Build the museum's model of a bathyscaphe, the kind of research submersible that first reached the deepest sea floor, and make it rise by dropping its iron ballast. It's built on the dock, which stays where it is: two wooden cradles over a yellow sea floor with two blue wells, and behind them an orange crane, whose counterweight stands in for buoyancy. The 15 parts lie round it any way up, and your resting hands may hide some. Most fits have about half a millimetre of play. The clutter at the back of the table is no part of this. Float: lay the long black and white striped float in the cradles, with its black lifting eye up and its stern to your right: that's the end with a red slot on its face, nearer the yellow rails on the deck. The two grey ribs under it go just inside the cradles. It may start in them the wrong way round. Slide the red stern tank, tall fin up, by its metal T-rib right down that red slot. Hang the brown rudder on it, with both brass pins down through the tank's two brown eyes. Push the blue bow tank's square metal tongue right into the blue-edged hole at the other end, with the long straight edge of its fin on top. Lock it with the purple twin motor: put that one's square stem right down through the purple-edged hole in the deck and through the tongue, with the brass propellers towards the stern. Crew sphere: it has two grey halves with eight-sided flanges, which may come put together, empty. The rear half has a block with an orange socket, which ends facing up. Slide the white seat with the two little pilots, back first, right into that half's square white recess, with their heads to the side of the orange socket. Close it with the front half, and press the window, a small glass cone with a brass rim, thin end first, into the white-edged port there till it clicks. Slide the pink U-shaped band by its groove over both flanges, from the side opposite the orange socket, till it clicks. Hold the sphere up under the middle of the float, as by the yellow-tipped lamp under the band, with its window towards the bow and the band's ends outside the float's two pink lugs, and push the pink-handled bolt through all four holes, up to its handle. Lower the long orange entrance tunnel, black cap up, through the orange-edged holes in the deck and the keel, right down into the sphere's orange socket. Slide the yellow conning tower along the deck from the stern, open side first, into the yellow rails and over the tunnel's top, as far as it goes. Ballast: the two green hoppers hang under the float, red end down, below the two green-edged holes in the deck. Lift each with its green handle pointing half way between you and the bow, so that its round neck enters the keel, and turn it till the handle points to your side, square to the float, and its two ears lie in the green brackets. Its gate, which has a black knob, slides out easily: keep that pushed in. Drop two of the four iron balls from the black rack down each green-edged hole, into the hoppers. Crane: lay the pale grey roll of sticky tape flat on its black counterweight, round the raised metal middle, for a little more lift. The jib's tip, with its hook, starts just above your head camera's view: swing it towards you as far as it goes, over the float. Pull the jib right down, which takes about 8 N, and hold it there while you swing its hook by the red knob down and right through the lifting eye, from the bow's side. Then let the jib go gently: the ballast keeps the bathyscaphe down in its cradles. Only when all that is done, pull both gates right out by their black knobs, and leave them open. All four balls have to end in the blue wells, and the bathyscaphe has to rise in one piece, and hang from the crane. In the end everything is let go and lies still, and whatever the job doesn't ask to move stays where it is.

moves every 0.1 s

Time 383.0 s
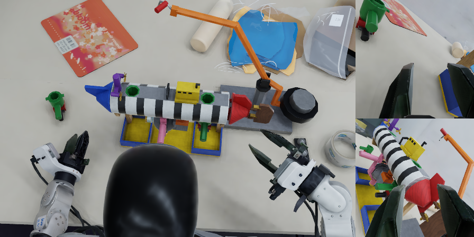C560 R540670334426493566556439556032e573679259 L445711359514508599578438494035e434697269

L471513507492489495500
L471513507493489495500
L476512505494491496500
L479510503495492497500
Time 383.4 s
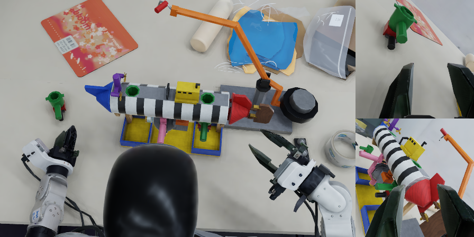C560 R540670334426493566556439556032e573679259 L436713363502513599574433507035e434698272

L483509502495494498500
L486508501496495499500
L489507500497496499500
L490506499497497500500
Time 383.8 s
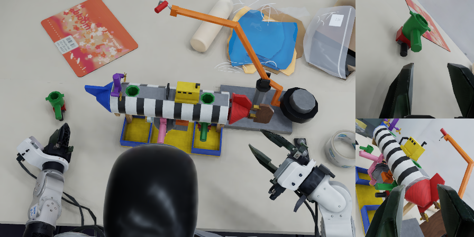C560 R540670334426493566556439556032e573679259 L432714365496516599571431514035e434698275

L491506499497497499500
L492506499497497500500
L491505499498497500500
L494505498
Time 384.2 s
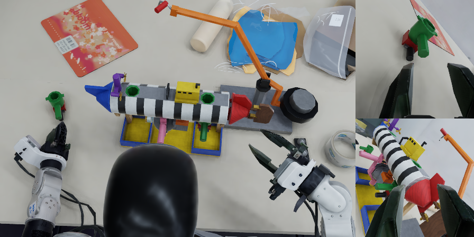C560 R540670334426493566556439556032e573679259 L429715366493517598569430517035e435698276

L496504497
L498503497
L499503496
L500503496
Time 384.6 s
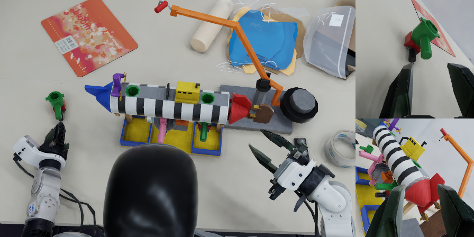C560 R540670334426493566556439556032e573679259 L428715367492517598569430518035e435698276

L500503496
L500503497
L500501498
hold
